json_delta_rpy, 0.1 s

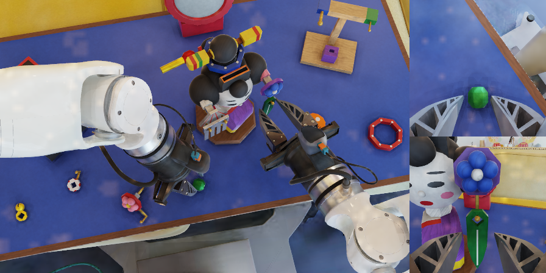R 365 -138 307, 92 32 -24, 33 -94 0, 33. L 278 18 237, -21 -38 -90, -88 48 0, 29. Camera 78 31 1036, 34 -5 -94, -15 -99 0

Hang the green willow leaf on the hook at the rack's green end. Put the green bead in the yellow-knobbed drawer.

{"right": {"position": {"x": 2.4, "y": 0.7, "z": -1.3}, "grip": 0.37}, "left": {"position": {"x": -0.3, "y": -0.9, "z": -2.5}, "grip": 0.37}}
